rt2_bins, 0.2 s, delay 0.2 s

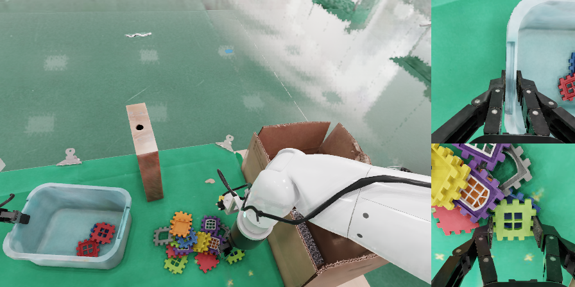R 409 -225 17, 5 2 -100, 15 -99 -1, 50. L 566 282 108, 28 -14 -95, -26 -96 7, 13. Camera 222 -55 745, 60 -22 -77, -23 -97 10

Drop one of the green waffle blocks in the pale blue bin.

0 129 132 152 128 128 128 150 128 128 128 128 128 128 247
